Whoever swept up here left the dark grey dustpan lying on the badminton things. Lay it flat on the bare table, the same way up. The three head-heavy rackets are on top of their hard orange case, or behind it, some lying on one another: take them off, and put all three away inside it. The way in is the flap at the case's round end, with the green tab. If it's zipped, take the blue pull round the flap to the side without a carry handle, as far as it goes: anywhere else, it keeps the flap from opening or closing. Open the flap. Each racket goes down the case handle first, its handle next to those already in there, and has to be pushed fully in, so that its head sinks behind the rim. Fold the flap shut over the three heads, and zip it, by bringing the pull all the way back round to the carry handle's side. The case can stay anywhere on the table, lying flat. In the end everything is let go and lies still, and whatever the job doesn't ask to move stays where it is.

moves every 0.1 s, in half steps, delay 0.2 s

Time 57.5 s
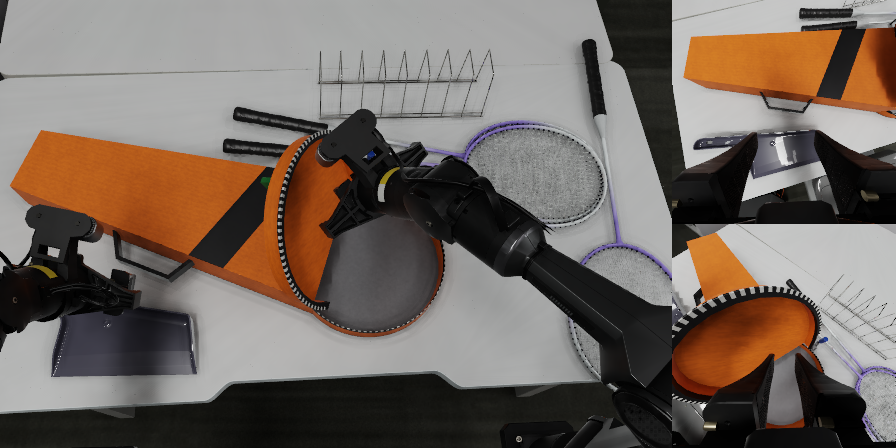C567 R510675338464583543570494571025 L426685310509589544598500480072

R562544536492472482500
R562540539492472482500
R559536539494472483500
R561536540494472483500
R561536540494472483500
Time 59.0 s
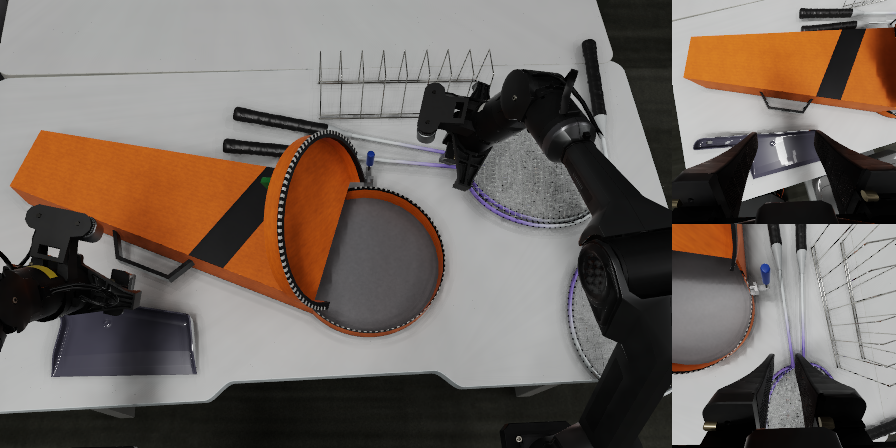C567 R550697365478595520521485597025 L426685310509589544598500480072

R526516510494488492500
R517512505494492495500
R516510504494492495500
R513510504496494496500
R514510505496494496500
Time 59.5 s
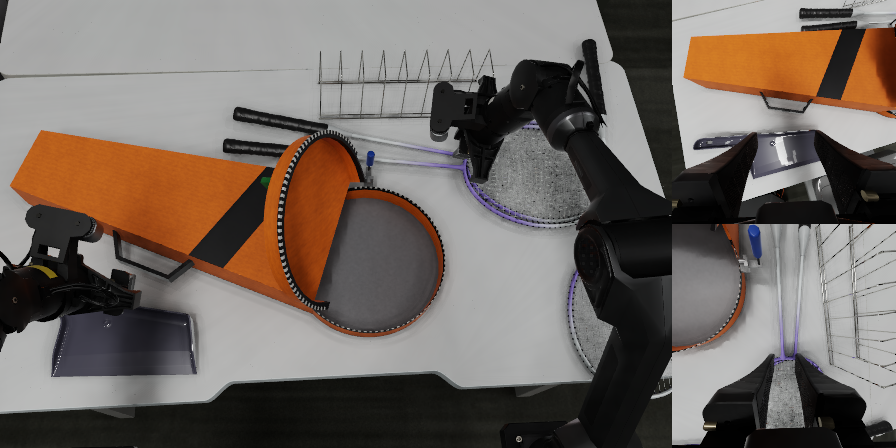C567 R554700368480596518513484598025 L426685310509589544598500480072

R516510504496494496500
R516510504494494495500
R514510502494494495500
R508508500496494496500
R506506497
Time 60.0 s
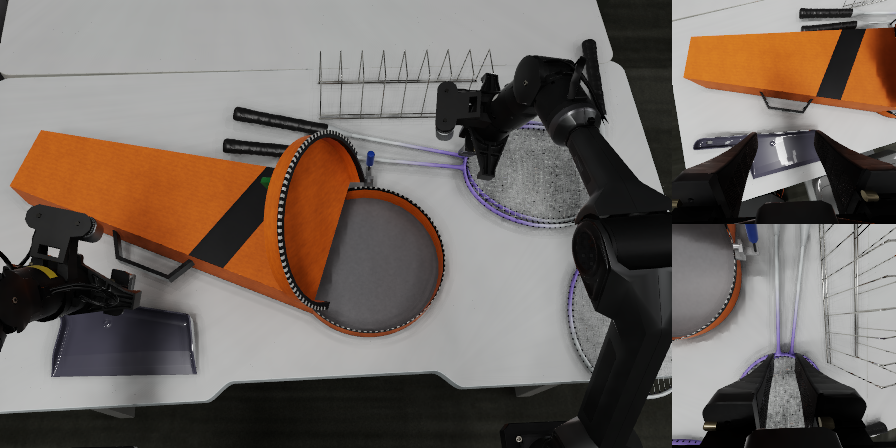C567 R557701370482597517509484598025 L426685310509589544598500480072

R503504494
R501502496
R501504496
R501504496
R501502496
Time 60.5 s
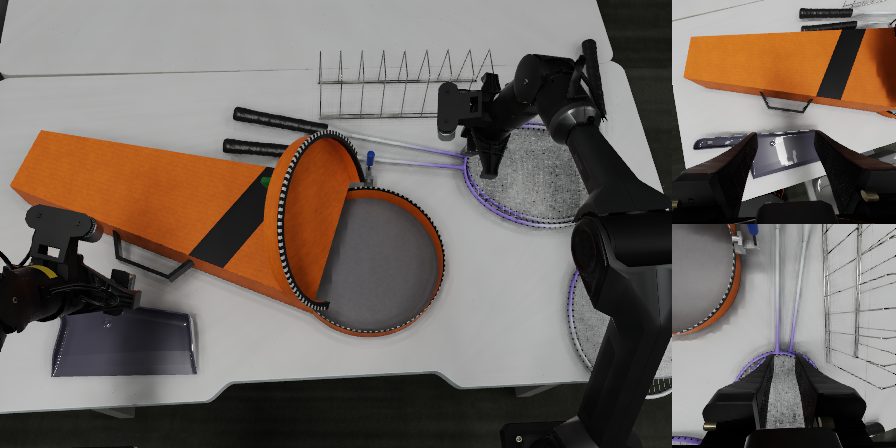C567 R557702370483597517508484598025 L426685310509589544598500480072

hold
hold
hold
hold
R489528500496502502500
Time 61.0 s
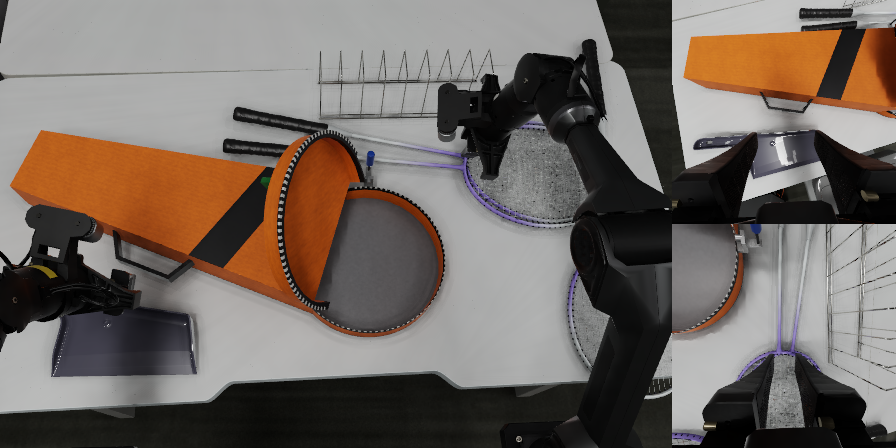C567 R557702370483597515507486599025 L426685310509589544598500480072

R479556502492502500500
R470574502490504502500
R475554501493502502500
R475544507497502503500
R475538509499502501500
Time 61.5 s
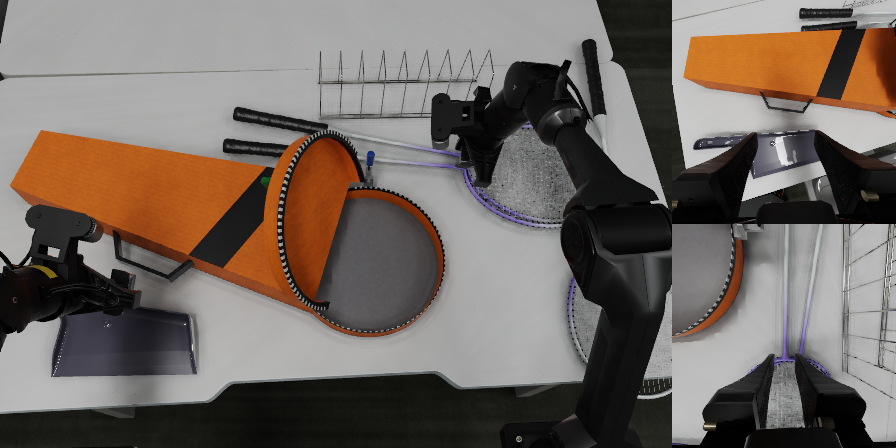C567 R556712368484598508508493599025 L426685310509589544598500480072

R474538511500504503500
R475528509
R479522511
R482518511
R482518511
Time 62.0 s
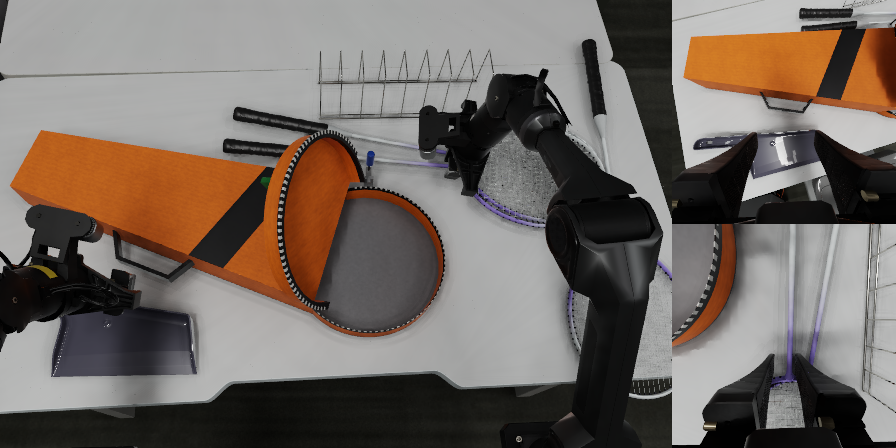C567 R554719369484599506508496600025 L426685310509589544598500480072

R483512509
R483512506
R485514505
R483516506
R485520505
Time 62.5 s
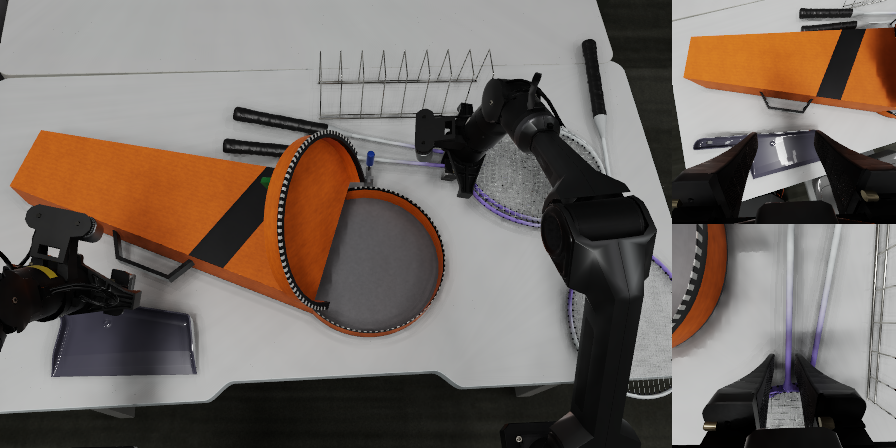C567 R553722370484598507508495599025 L426685310509589544598500480072

R485516502
R485514502
R485514502
R486514501500500503474
R486514501500500503474
R487512502500502503488
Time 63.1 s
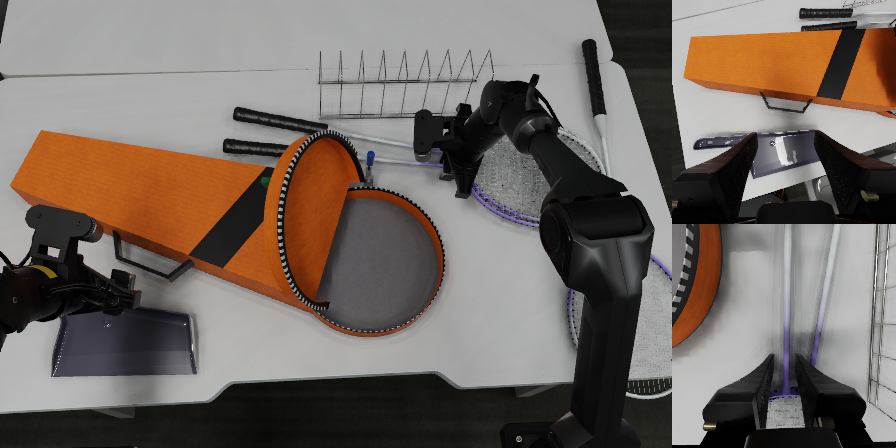C567 R552723370484598507509494599012 L426685310509589544598500480072

R489512500500502503493
R492512500499500501493
R493510499499500501493
R496510496
R497510494
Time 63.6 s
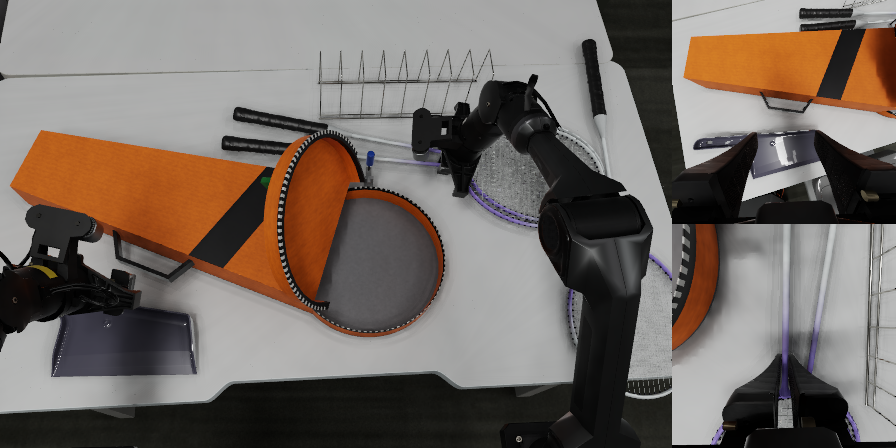C567 R551723371483598509509493599007 L426685310509589544598500480072

R497510494
R497510494
R497510494
R497510494
R497510494
R497510494
R498484496
R500458494
R514428494501500501493
R531396493506502503493
R544382497510504504493
R549386497512504505493
R551400493510504504493
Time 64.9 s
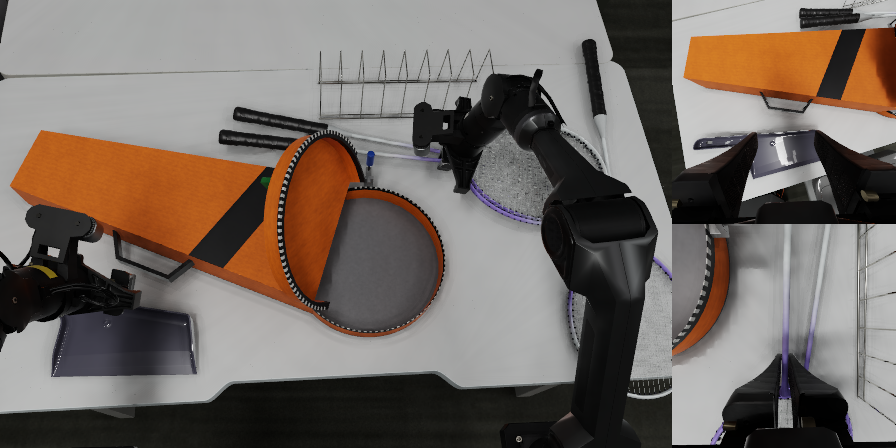C567 R552714371481598511510491599007 L426685310509589544598500480072

R548408490509502503493
R532430489
R521450489
R512466490
R511472491
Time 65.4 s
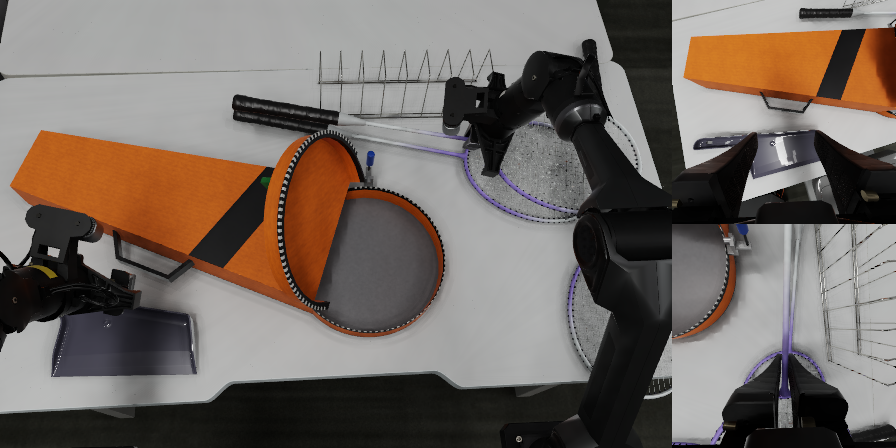C567 R559702372479596516513486598007 L426685310509589544598500480072

R510472490
R507476493
R506486497
R504496498
hold
